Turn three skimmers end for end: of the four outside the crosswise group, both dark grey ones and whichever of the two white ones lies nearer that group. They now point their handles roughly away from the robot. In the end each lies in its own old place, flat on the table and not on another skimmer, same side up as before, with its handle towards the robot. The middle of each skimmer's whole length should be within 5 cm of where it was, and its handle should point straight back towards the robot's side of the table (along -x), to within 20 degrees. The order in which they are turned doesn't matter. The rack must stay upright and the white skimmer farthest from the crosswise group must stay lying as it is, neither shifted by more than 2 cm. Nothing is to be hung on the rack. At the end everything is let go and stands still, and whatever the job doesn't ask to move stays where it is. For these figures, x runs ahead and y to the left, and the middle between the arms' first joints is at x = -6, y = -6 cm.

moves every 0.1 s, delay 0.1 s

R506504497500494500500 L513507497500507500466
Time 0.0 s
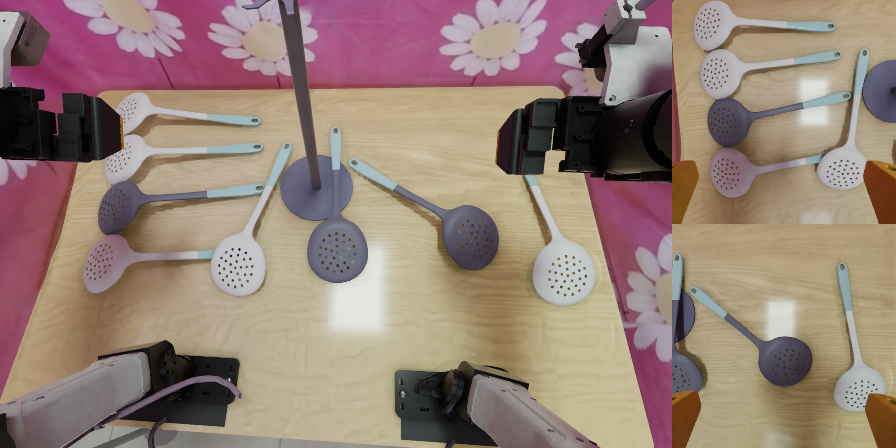C570 R559582301500590544600503494094 L423580308502589546600501494094

R513507493501489499500 L527513493499513500466
R513508492501486499500 L532515491499515500484
R511506492503481499500 L535512490501518500500
R510504492504478500500 L537513490502520499500
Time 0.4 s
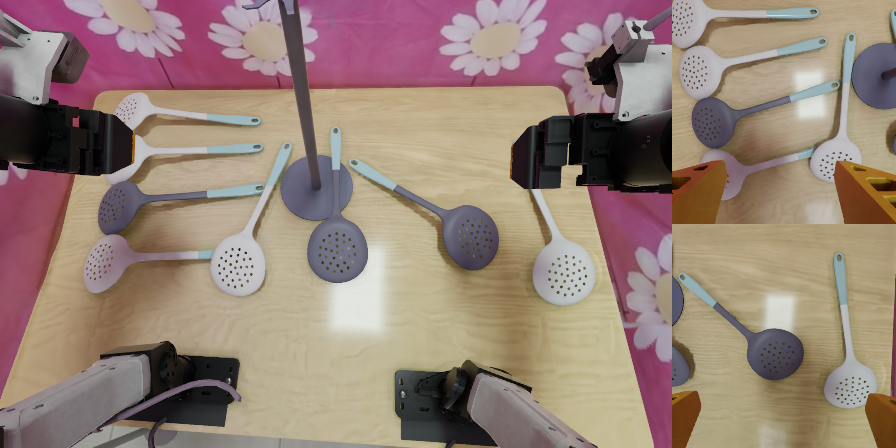C570 R566586298497591541600502503094 L432586306509590543598500480061

R508503493504479500500 L535513490501519499500
R507504493504477500500 L537514489501520499500
R508507493504476501500 L539514489501520499500
R507508494503478501500 L536513489501519499500
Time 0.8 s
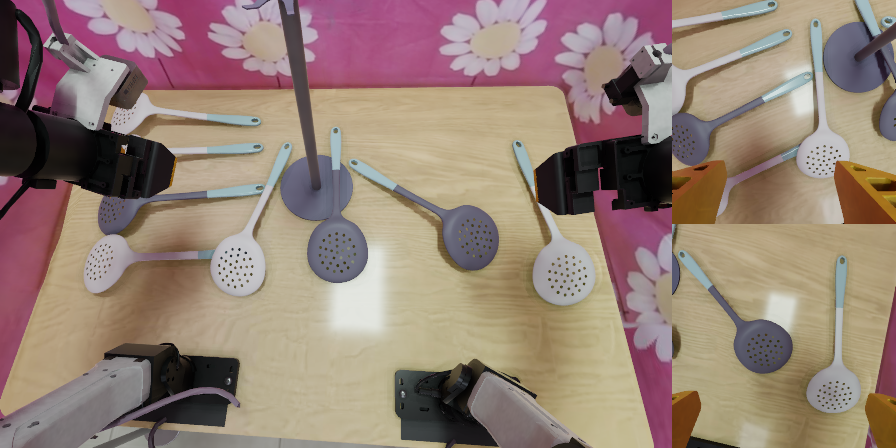C570 R571588294490591541598501520094 L444591303517590540592500461061

R507508495503477501500 L536514489501519499500
R509508494504477502500 L538515489501520499500
R509507495504479502500 L535514488500519499500
R503502499505484501500 L535514488500519499500
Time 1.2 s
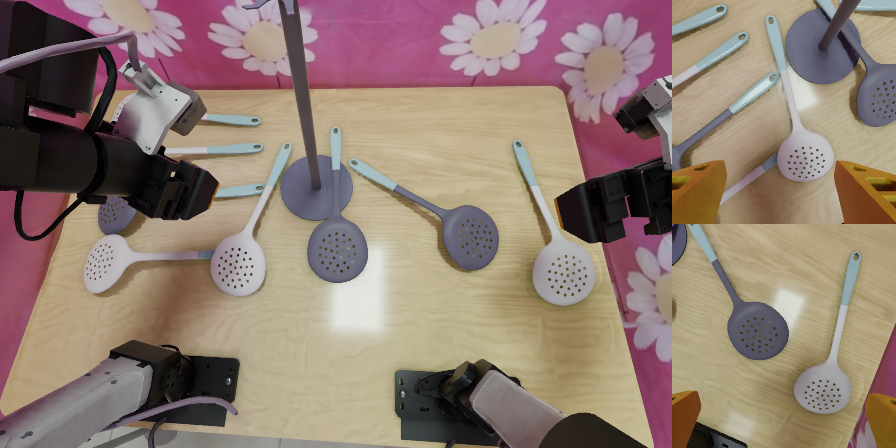C570 R576592291482591538593503536094 L455597300524590535583500444061

R497497503505488500500 L538515488500520500500
R495495503505493501500 L535514489500519500500
R496495503504496501500 L535516489500520500500
R496496503503498502500 L537519490499520500500
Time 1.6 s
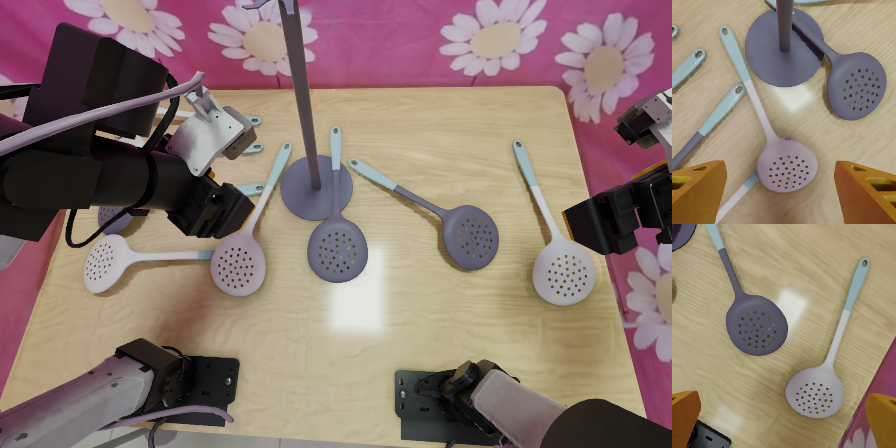C570 R575592292480590538590502543094 L466601297530590531571501429061

R497496502503498502500 L534519490498519500500
R497496502502499502500 L535520490498520500500
R499497502 L537520489498521500500
R500497502 L534518489498520500500
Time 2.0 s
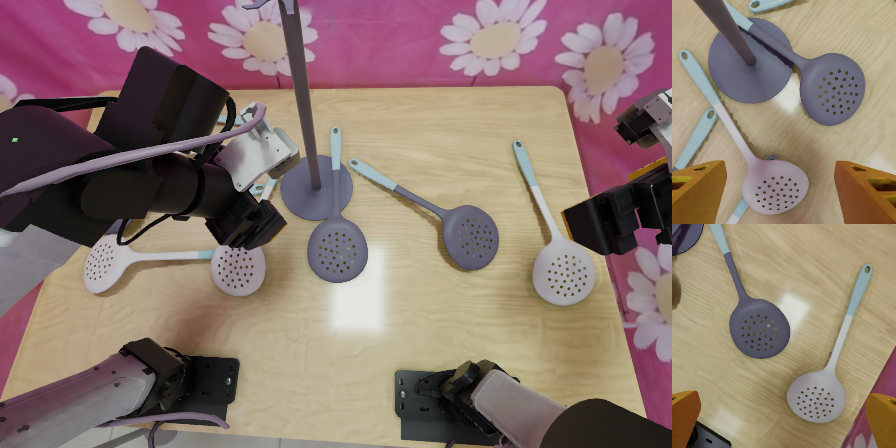C570 R574592292478589539590503544094 L476606296534590525558501419061

R501498501 L535519489498521500500
R501497501 L538519490499522500500
R501498500 L534517490499520500500
L535517490498521501500
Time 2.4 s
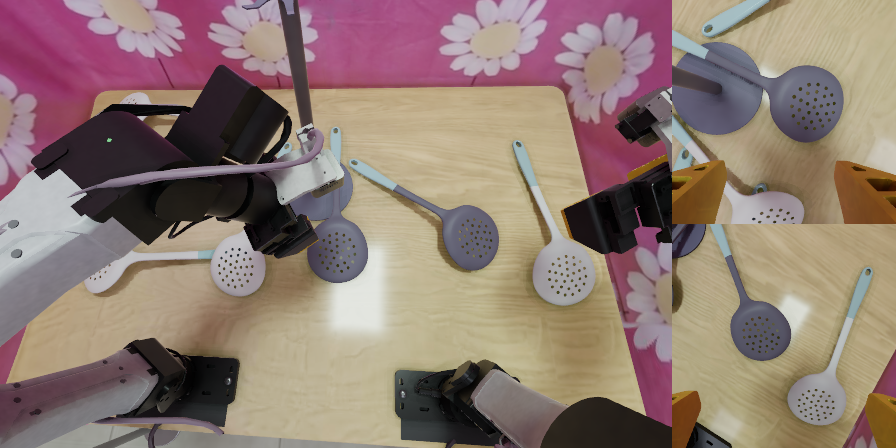C570 R574591292478589540590503544094 L487612294537591517541500409061

L538516491499522500500
L535511493499520499500
L538505497501522498500
L543502500502524497500
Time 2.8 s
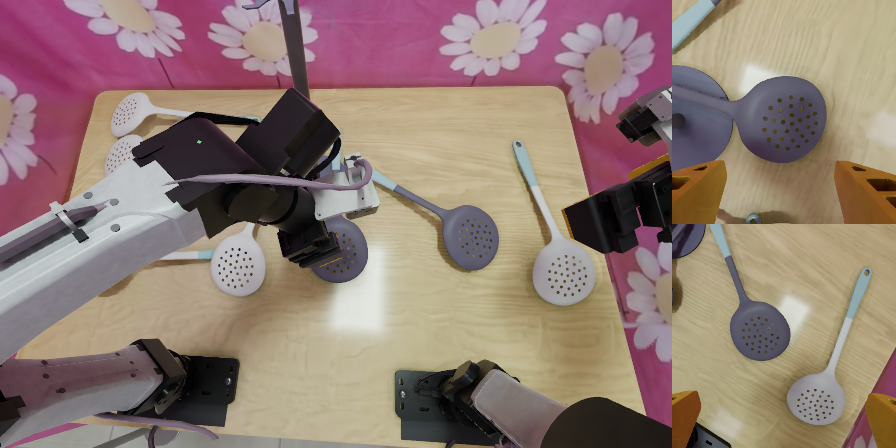C570 R575591292478589540590503544094 L497619292536593506521499402061

L538501499502521496500
L538505499501522497500
L541504502501525497500
L535502501501521496500
